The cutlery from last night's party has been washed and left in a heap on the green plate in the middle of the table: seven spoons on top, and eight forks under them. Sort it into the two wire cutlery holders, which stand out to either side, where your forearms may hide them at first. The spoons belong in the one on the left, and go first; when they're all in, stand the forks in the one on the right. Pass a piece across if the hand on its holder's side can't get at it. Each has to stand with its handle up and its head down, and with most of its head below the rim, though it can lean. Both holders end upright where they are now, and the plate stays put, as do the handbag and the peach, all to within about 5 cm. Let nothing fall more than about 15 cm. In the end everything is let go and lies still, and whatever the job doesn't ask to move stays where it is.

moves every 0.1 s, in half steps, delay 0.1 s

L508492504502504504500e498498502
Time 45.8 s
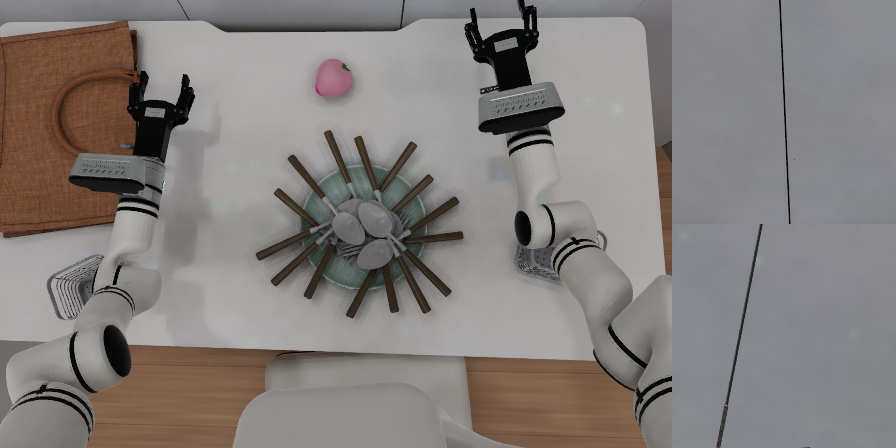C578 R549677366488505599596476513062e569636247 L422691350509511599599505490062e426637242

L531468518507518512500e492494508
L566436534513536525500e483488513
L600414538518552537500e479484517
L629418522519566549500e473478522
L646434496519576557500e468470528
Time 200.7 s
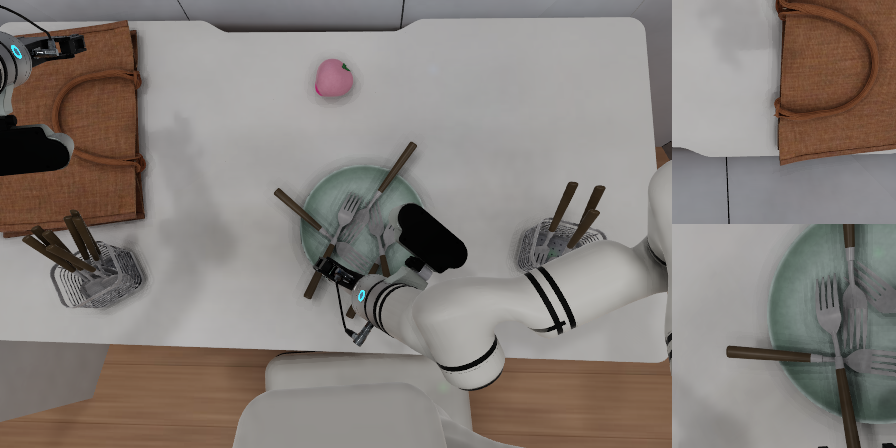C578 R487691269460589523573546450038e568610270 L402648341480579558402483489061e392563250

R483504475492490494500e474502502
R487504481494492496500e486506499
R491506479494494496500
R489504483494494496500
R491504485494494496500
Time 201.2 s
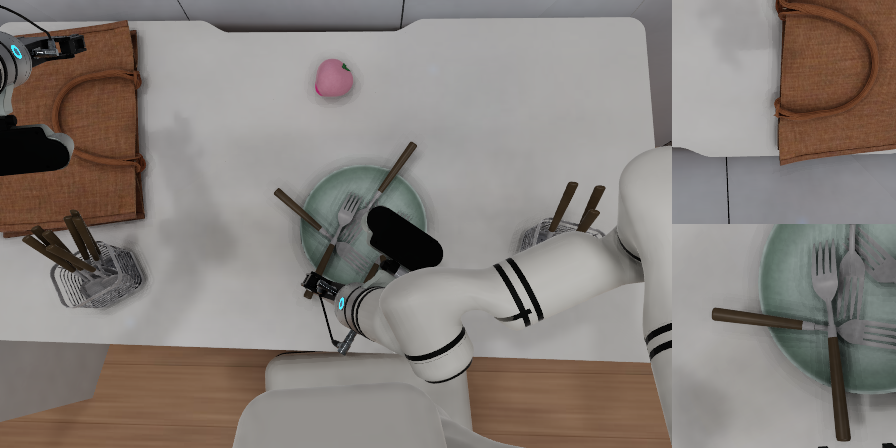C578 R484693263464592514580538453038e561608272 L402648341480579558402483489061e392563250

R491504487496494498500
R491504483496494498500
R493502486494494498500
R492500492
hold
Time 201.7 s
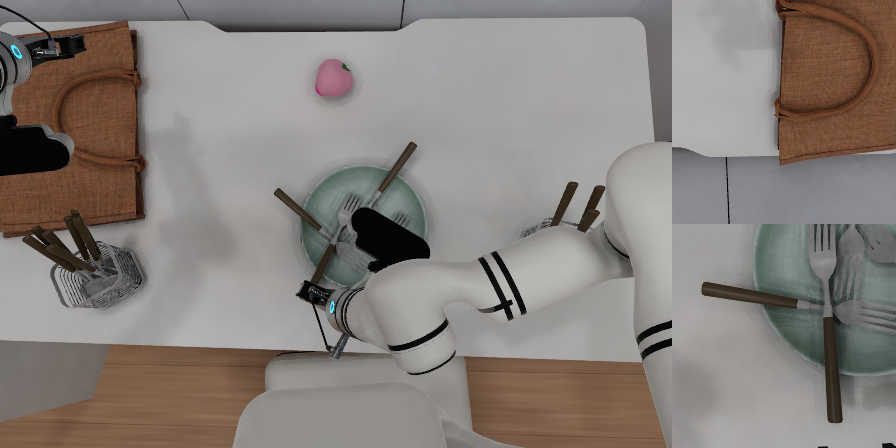C578 R482694260466594508583534456038e558607272 L402648341480579558402483489061e392563250

hold
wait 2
R495526510
R493550522
R495566526
R491566525
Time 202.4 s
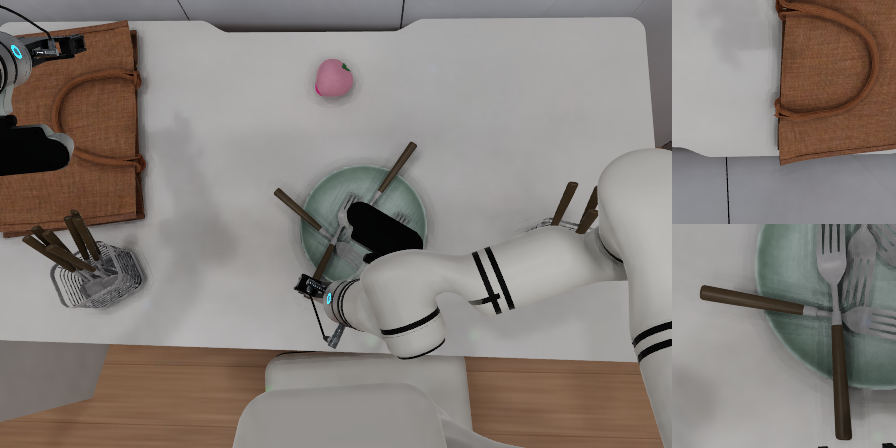C578 R481700263466594508583534457038e558609271 L402648341480579558402483489061e392563250

R495544516
R494534506
R490536501e491532481
R490536501e491534479
R490530499
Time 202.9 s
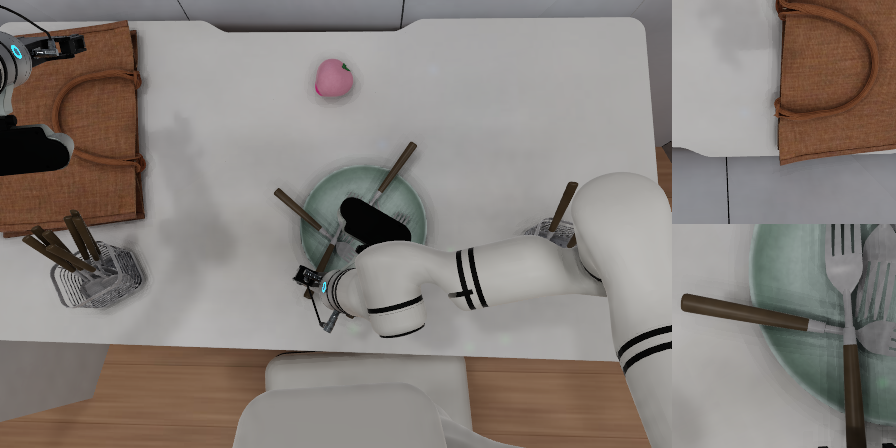C578 R479711267466594508584534457038e556615268 L402648341480579558402483489061e392563250

R492516498500502500461
R498506498500500500461
R502502498500500500475
R504502500500500500488
R504502498500500498488
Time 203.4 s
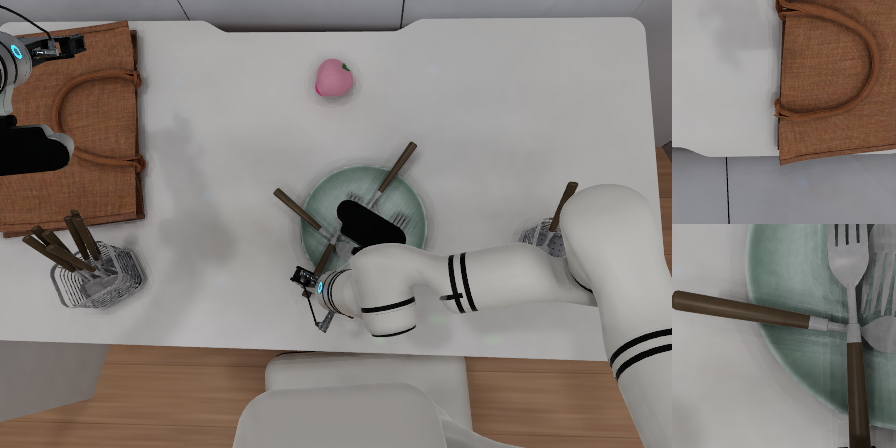C578 R477714267466594508583534456013e555618266 L402648341480579558402483489061e392563250

R504502498500500498488
R502488498
R500476498
R498456504
R500446506
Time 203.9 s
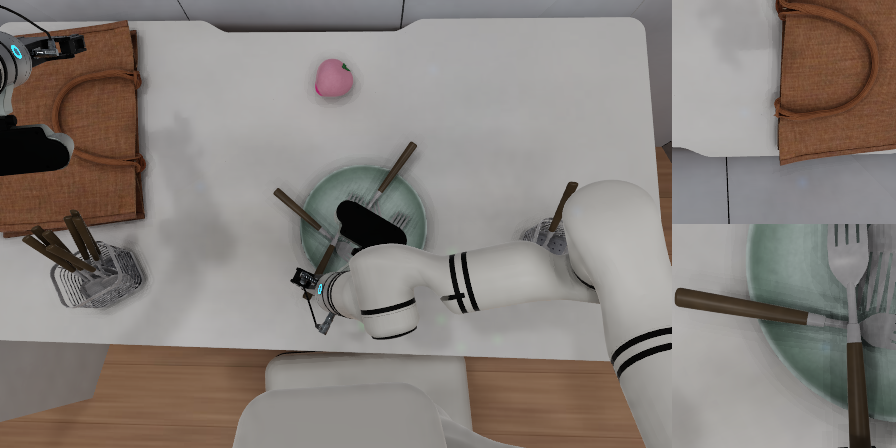C578 R478711266467594508583533456013e555616267 L402648341480579558402483489061e392563250

R500436506
R500432506
R500458506
R500486506
hold
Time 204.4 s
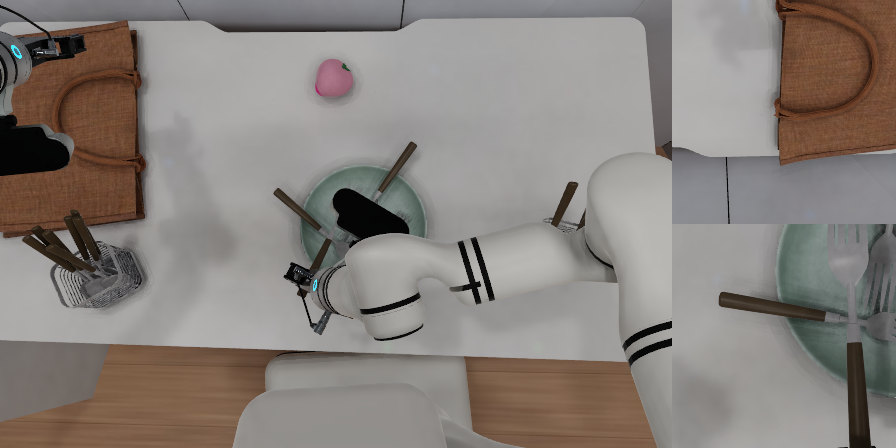C578 R477698266466594508583534456013e556610271 L402648341480579558402483489061e392563250

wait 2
R510476509496510506508
R515454515489518509500
R526438528485526511500
R530426534485530515500
R536424536485532515500
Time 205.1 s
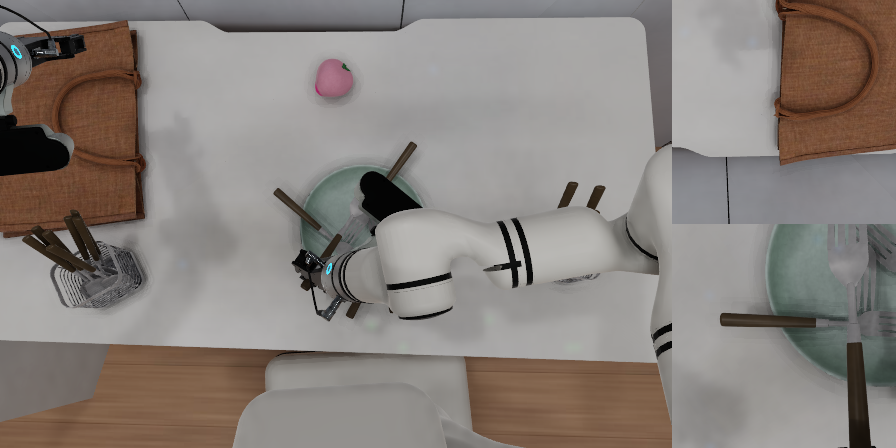C578 R480688269460592505573535442013e565606272 L402648341480579558402483489061e392563250

R540424536485532515500
R542422536487532517500e585456487
R544424537487532519500e585456479
R548424537489532519500
R550426537489532517500
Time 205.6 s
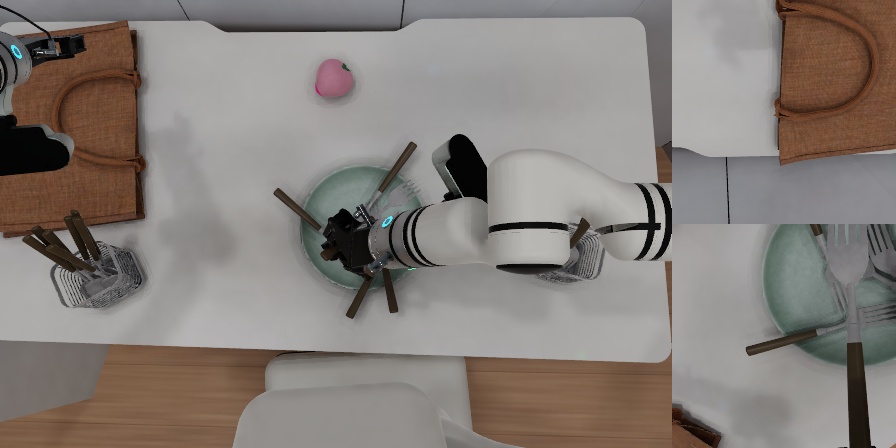C578 R490668276447585505547534419013e586597268 L402648341480579558402483489061e392563250

R552430533489532519500
R554432535491532520500
R560438532489532519500
R560440530491532521500
R564446528491532521500
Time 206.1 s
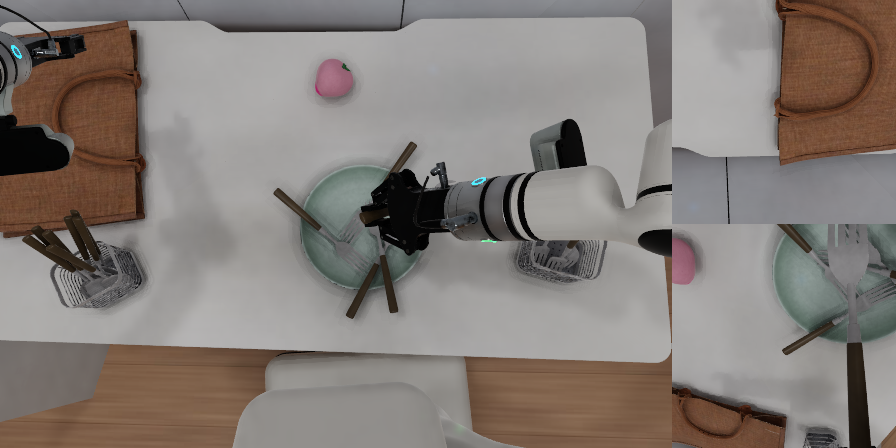C578 R503649284434574512516530406013e605591254 L402648341480579558402483489061e392563250

R567448524491532521500
R571454524491532521500
R573458520491532521500
R573464518489532521500
R571470516491530520500
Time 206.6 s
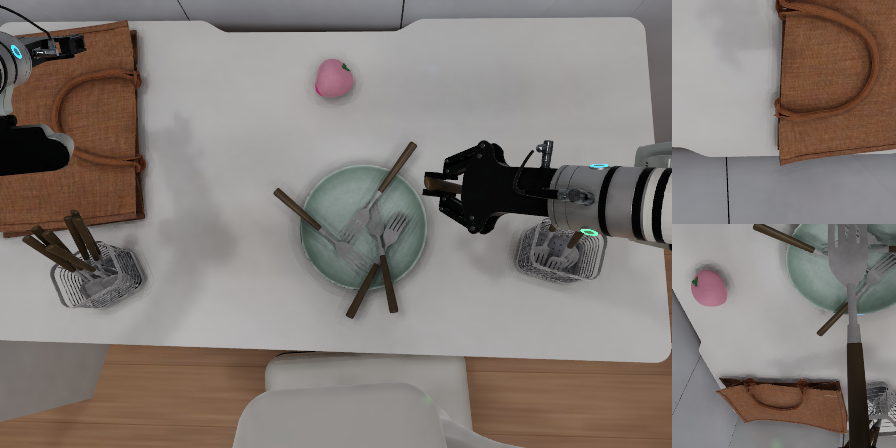C578 R519636289425561526485522404013e618589232 L402648341480579558402483489061e392563250

R549484511493520514500
R550486507493520514500
R560478509493526520500
R548488507495520514500
R550490505495520516500
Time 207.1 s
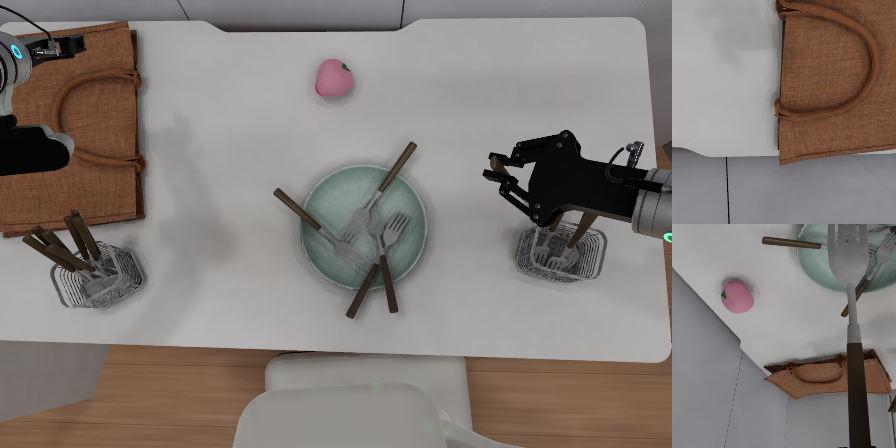C578 R533630291423551538463513408013e621591213 L402648341480579558402483489061e392563250

R562484504493524522500
R550492503493520516500
R550494503495520516500
R564490502495524522500
R552496501495520516500
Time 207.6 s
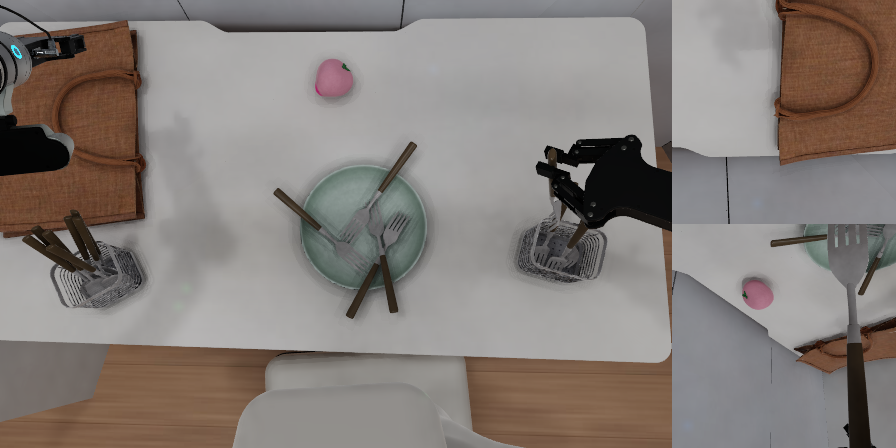C578 R546626292424541549446502416013e619596199 L402648341480579558402483489061e392563250

R550498499495520516500
R562496498497524522500
R552500499497520516500
R550500497497520516500
R564500496497526522500
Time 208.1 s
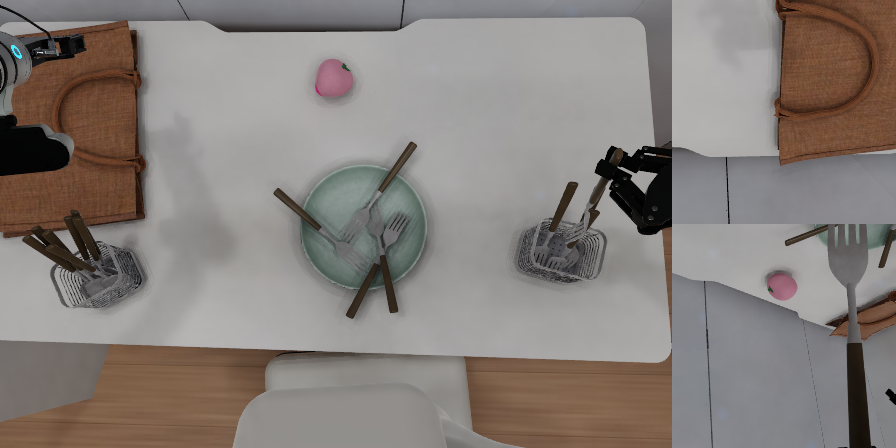C578 R560626291428532561433490427013e614602188 L402648341480579558402483489061e392563250

R550504497497520516500
R536524496497514512500
R538544496499514512500
R526564498497512510500e466556492
R508570500498506506500e472556504
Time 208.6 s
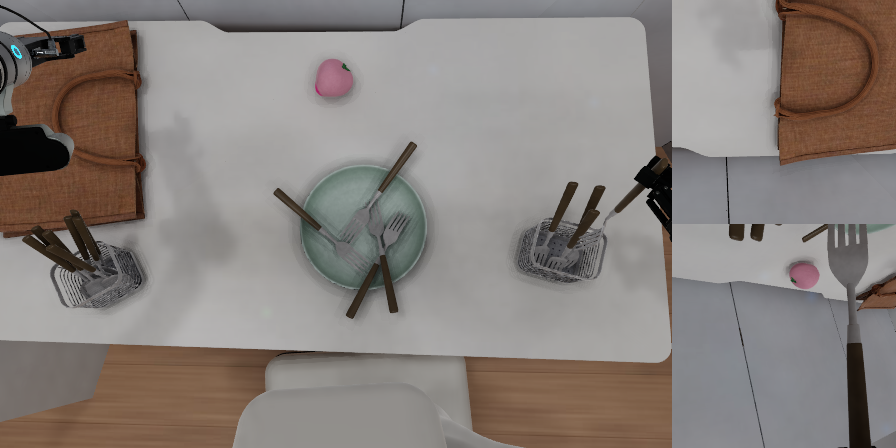C578 R571632290435525571424480438013e608608182 L402648341480579558402483489061e392563250

R498568502
R500544500
R498544500
R498562500
R496574498
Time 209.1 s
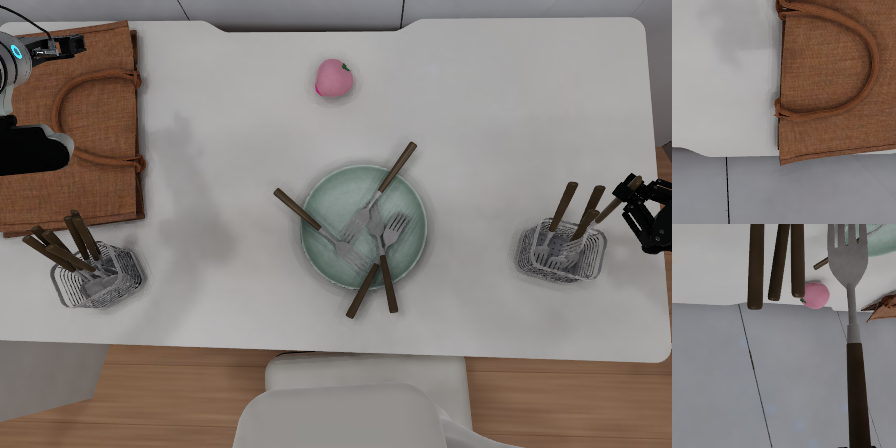C578 R572647290435525572424479439013e602618183 L402648341480579558402483489061e392563250

R496542500
R492542496
R490558491
R490546491
R494534498
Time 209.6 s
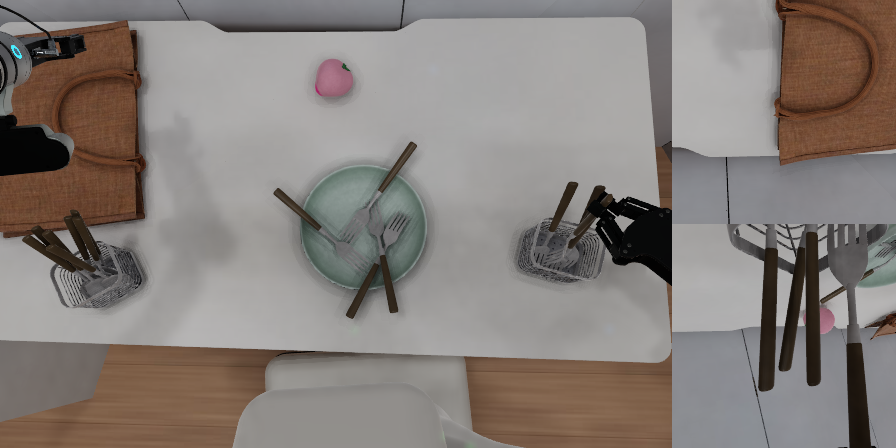C578 R570661289435525572424479439013e598624185 L402648341480579558402483489061e392563250

R496542500
R494544498
R494536498
R496520500500500500514
R498508500500500500514
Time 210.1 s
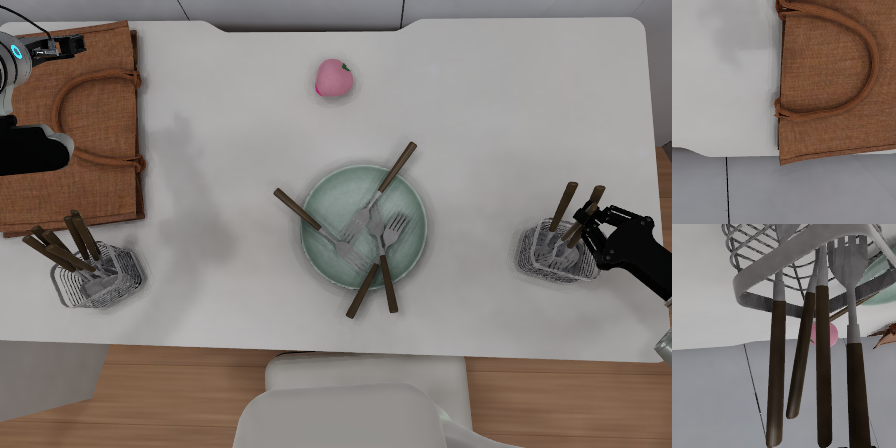C578 R570670288435525572424479439015e596628188 L402648341480579558402483489061e392563250

R498502500500500500509
hold
hold
hold
hold
R498474500
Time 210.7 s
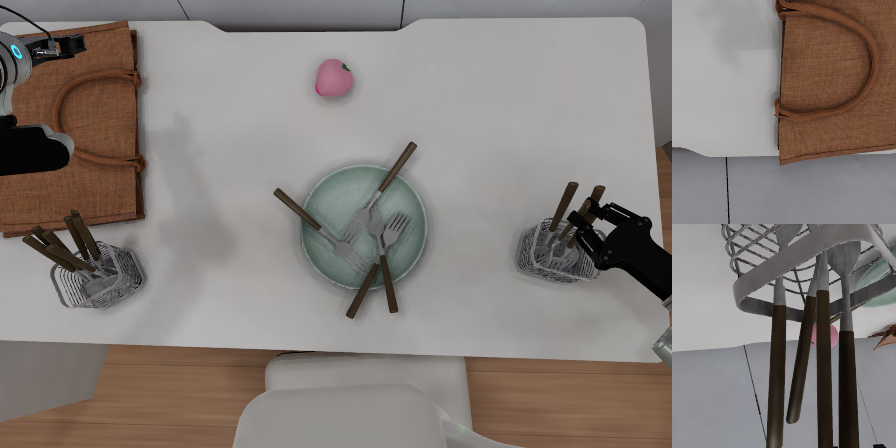C578 R570670288435525572424479439025e596628188 L402648341480579558402483489061e392563250

R500448500
R504430498e507480480
R504426498e509478480
R500456498
R502486498
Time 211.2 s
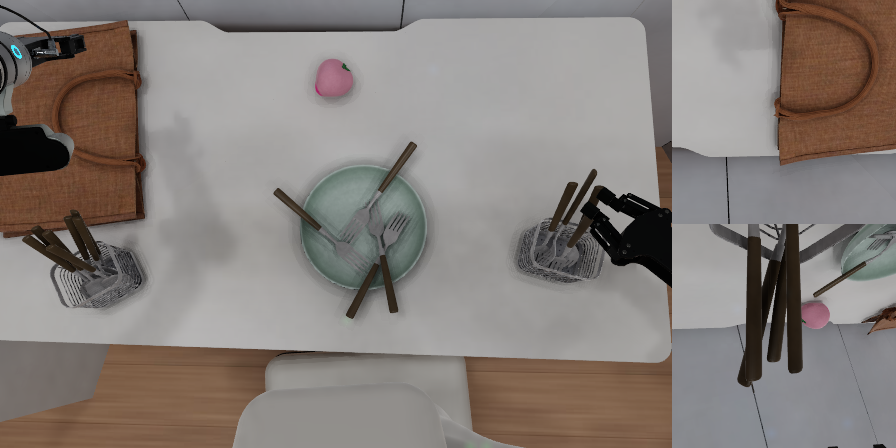C578 R569657288435524572424478439025e597624184 L402648341480579558402483489061e392563250

hold
hold
hold
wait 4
R481512521488500503514
R462522540478502505514
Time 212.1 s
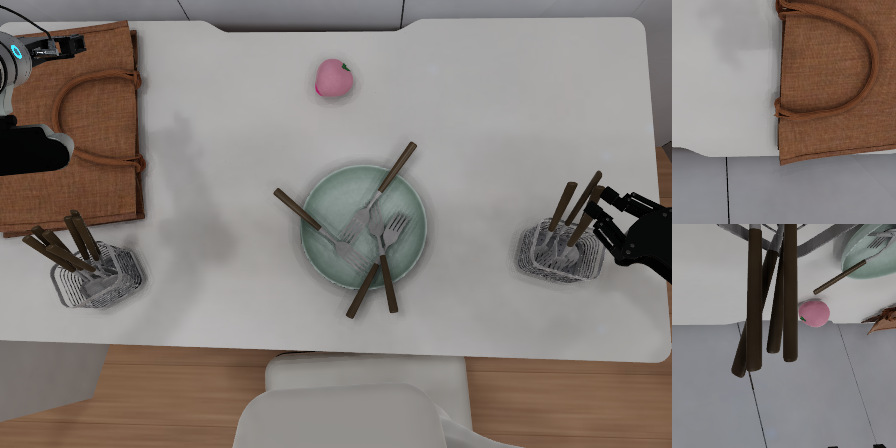C578 R569657289436526572423476440028e598623184 L402648341480579558402483489061e392563250

R449522549476500503509
R451522549472502500500
R464514536482500499500
R464514534482500499500
R460526542470504502500
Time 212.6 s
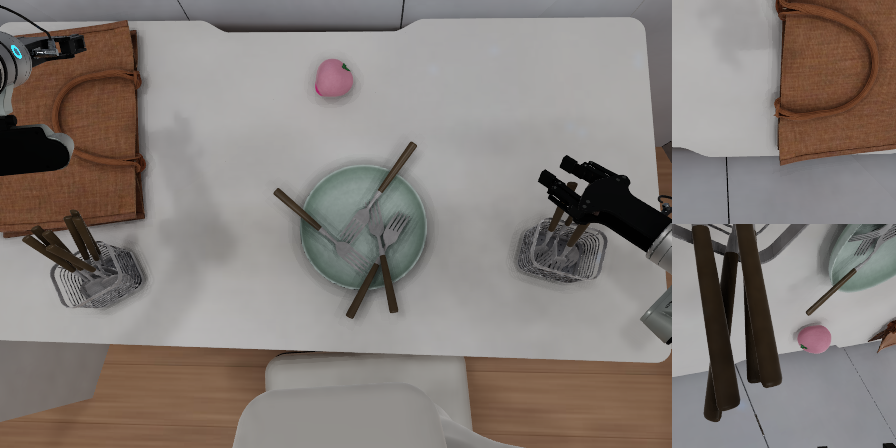C578 R559662300437540567423461450039e605621193 L402648341480579558402483489061e392563250

R468510528484498499500
R472512526484500499500
R466528534470508502500
R458526540470506500500
R460524538470506498500
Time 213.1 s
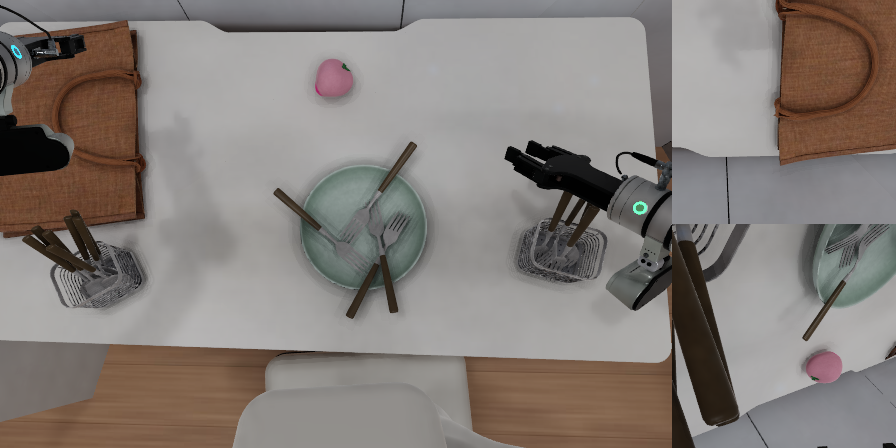C578 R550668309439554559422447468039e613615210 L402648341480579558402483489061e392563250

R466528532470508498500
R468530530470508498500e489488588
R468534526470510498500
R465536524470510498500
R463538518470512498500
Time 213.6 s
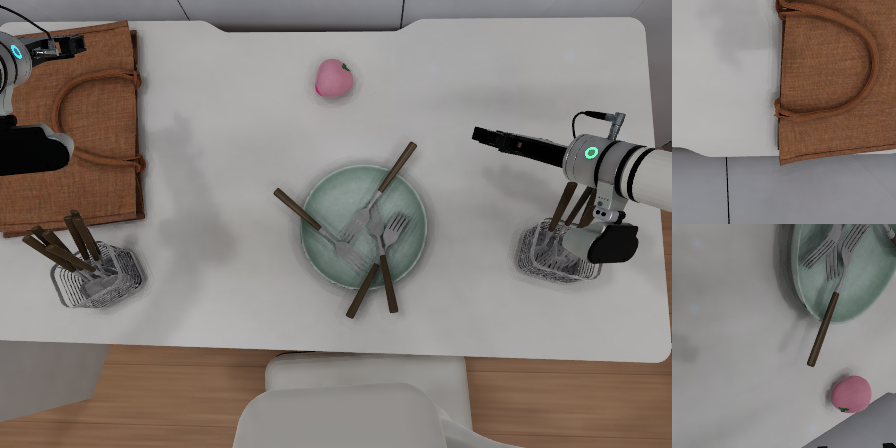C578 R542677317445569546420440494039e612610233 L402648341480579558402483489061e392563250

R465538518470514498500
R465540512470514498500
R469540512472516496500
R480526505484508497500
R482520503488506497500
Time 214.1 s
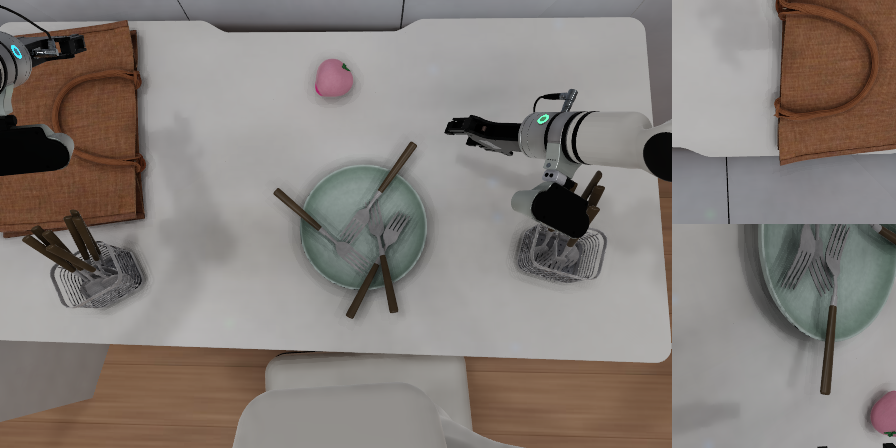C578 R535686321452580535421443521039e603610249 L402648341480579558402483489061e392563250

R484526501482512497500
R480522503484510499500
R486520503488506499500
R488518499490506497500
R488514499490506497500
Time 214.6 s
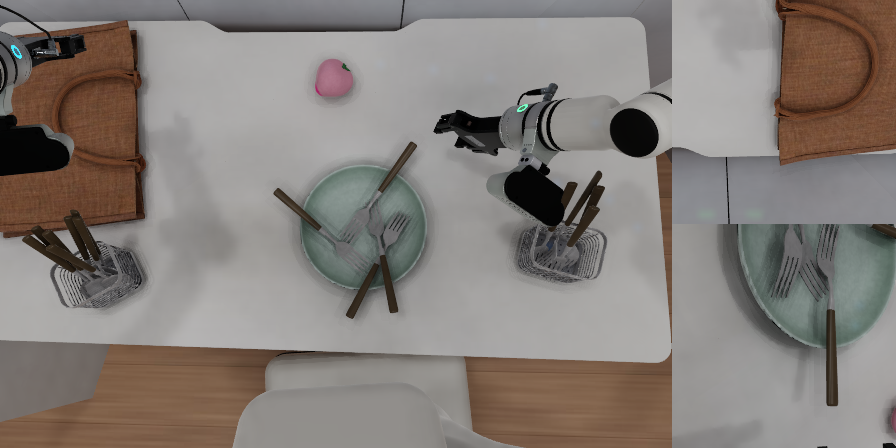C578 R532691322456585529423447535039e597611255 L402648341480579558402483489061e392563250

R488514499492506500500
R490514499492506500500
R490516497492504498500
R492510498494504498500
R494506496
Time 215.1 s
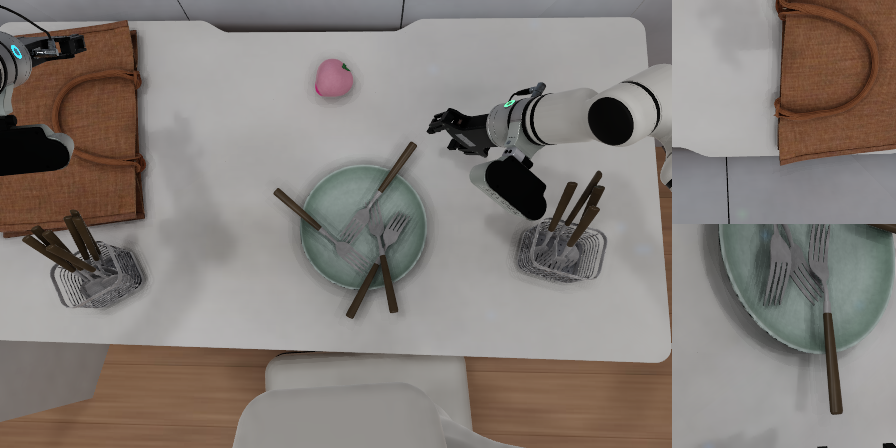C578 R530694322458587526425451543039e593611259 L402648341480579558402483489061e392563250

R498502498
R498502498
R498502498
R498504496
R500502498
R500502498
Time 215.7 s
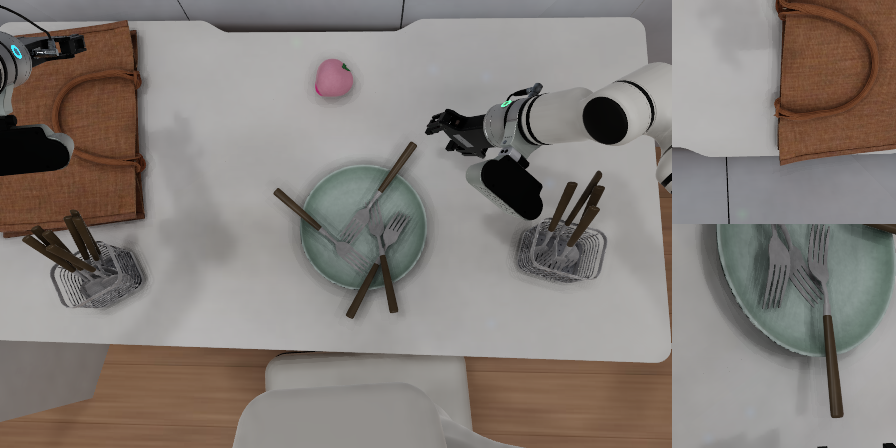C578 R530694322459587525424451544039e592611259 L402648341480579558402483489061e392563250

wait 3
R482522497
R466544494
R457556489
R454558491
R468538494
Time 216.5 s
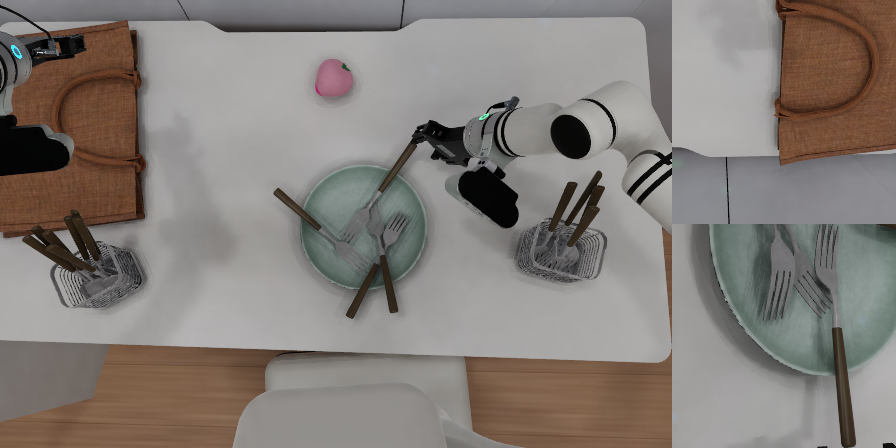C578 R524703321459588525424452544039e587615260 L402648341480579558402483489061e392563250

R478528501
R483532509
R482532507
R482526507
R490512505500500502461
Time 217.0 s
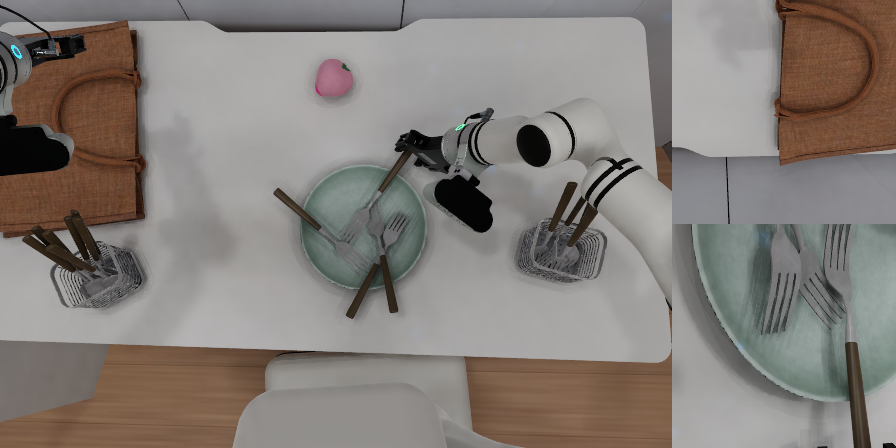C578 R519712322459588525424452543039e579620260 L402648341480579558402483489061e392563250

R494502502500500502461
R500498502500500502474
R500498502500500500489
R500500502500502500489
R500500502500500500489
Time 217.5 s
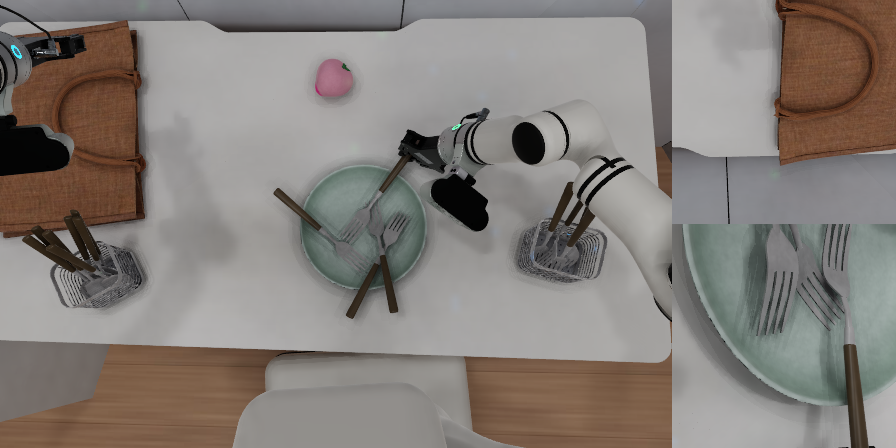C578 R518713322458587525424451543012e578621261 L402648341480579558402483489061e392563250

R500486500
R500474500
R504456502
R506446502
R504436504
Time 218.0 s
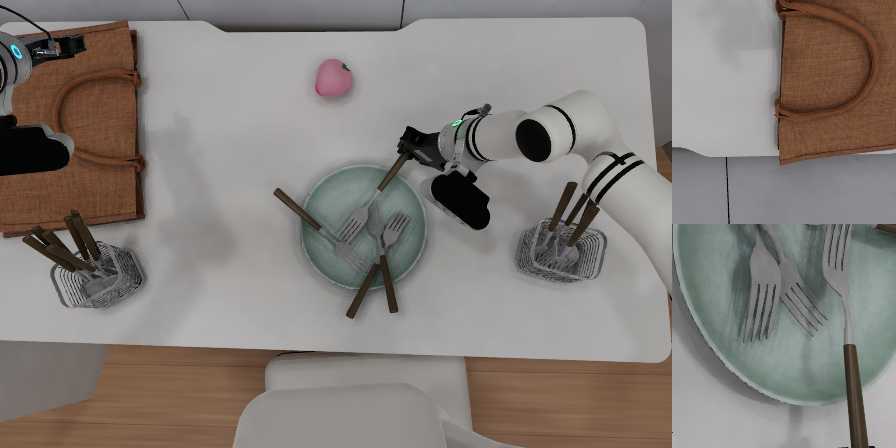C578 R517707321458587524425451544012e580618261 L402648341480579558402483489061e392563250

R504432506
R504458506
R506484506
R504498502
R504500502
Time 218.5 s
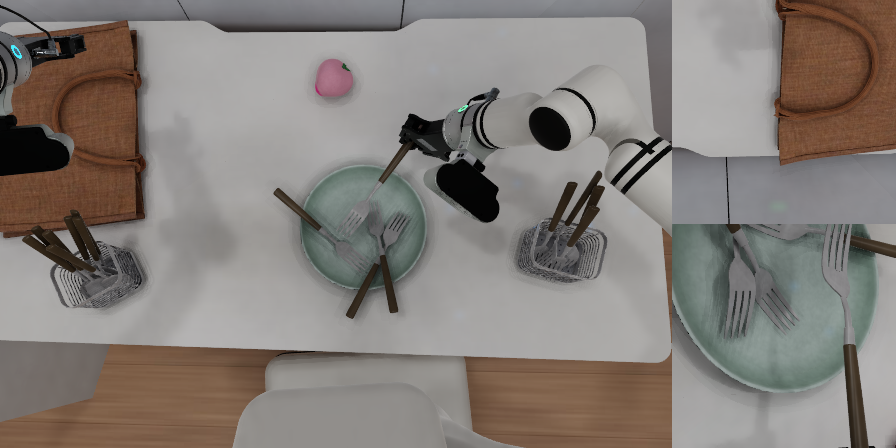C578 R517697322458587525424451543012e586613262 L402648341480579558402483489061e392563250

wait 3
R524476495508494502508
R545452491516486507500
R567434486521482509500
R575422478523480509500
R578418470523482509500
R574416466525482509500
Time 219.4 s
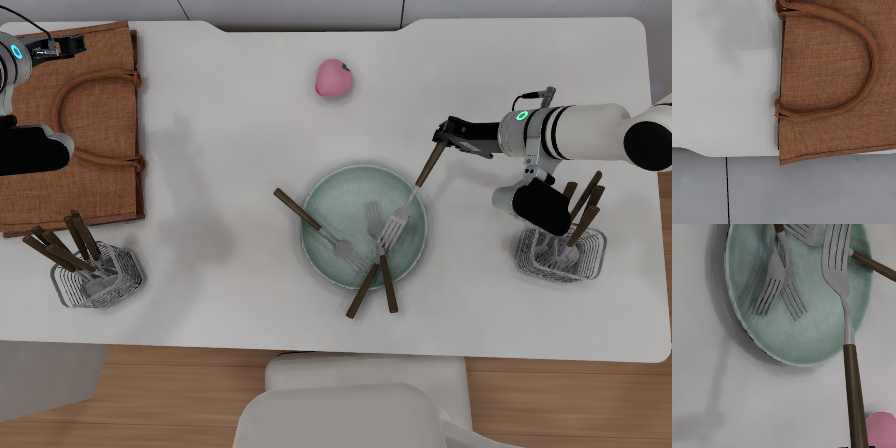C578 R530681317447579531422440521012e602609250 L402648341480579558402483489061e392563250

R568418460526484507500
R567418458526486505500
R565418454528486506500
R565418452530488504500
R563422450530490502500
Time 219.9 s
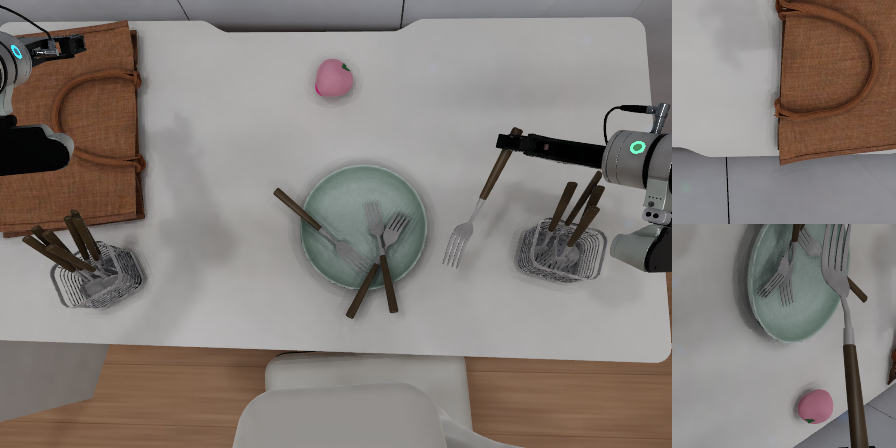C578 R546658307436566540426434490012e617602226 L402648341480579558402483489061e392563250

R561424449530490500500
R559428451532492496500
R559432453534492494500
R559440455532492494500
R558446461532494494500
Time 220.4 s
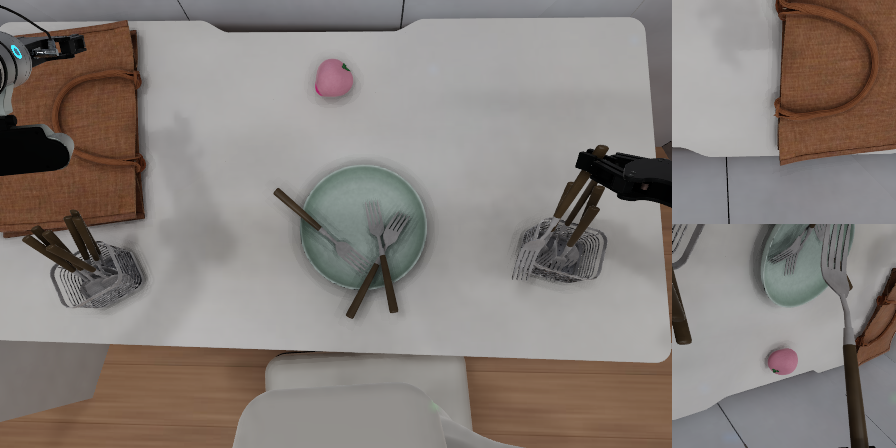C578 R561638295433553552426445461012e618600201 L402648341480579558402483489061e392563250

R560456471533496492500
R560464475531496492500
R539478486518500495500
R541490490518500495500
R553492489529494490500
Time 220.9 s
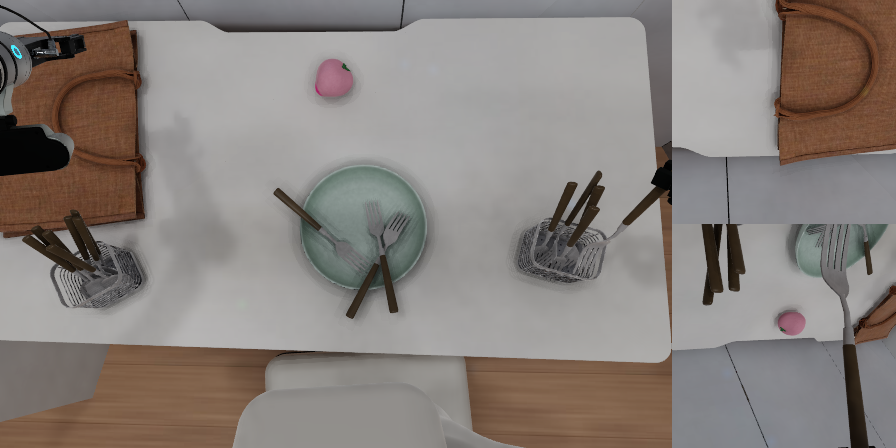C578 R574629289434544561425463445012e614603189 L402648341480579558402483489061e392563250

R547526493520498495500
R526556498510500501500
R510546499504500502500
R502546500
R498562502
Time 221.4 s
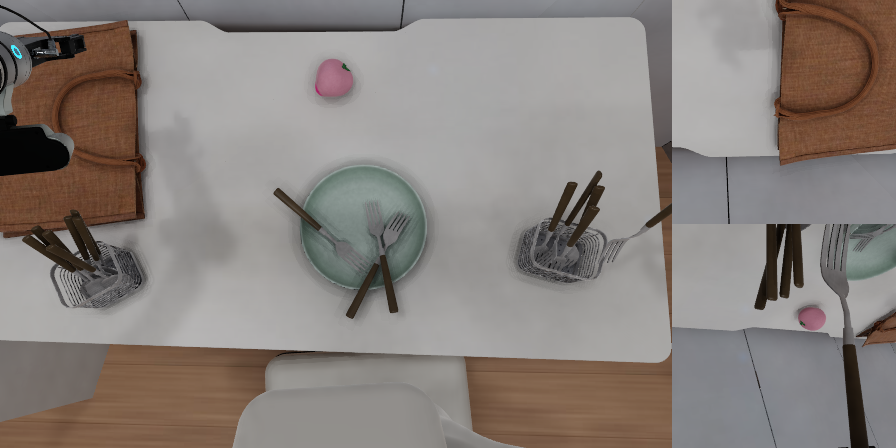C578 R582637287434538565425475439012e610612188 L402648341480579558402483489061e392563250

R498574500
R498544502
R498544498
R498560496
R496572494e475538511
